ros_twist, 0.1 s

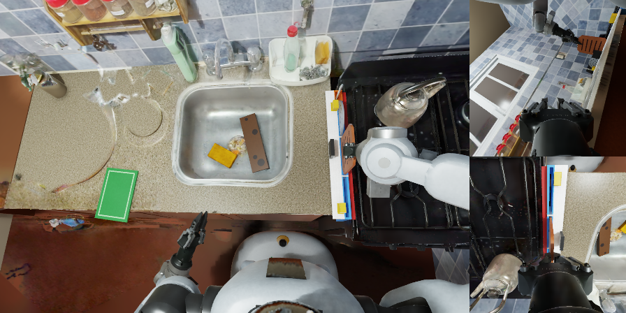R 400 -196 539, 37 0 -93, 0 100 0, 7. L 204 245 488, 79 -46 41, 18 -46 -87, 22. Camera 148 7 1363, 26 16 -95, 3 -99 -16

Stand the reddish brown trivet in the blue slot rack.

right_twist: {linear: {x: 0.003, y: -0.002, z: -0.021}, angular: {x: 0.00, y: 0.00, z: 0.00}}
right_gripper: {position: 0.001}
left_twist: {linear: {x: -0.040, y: 0.127, z: -0.046}, angular: {x: 0.12, y: 0.14, z: 0.20}}
left_gripper: {position: 0.022}
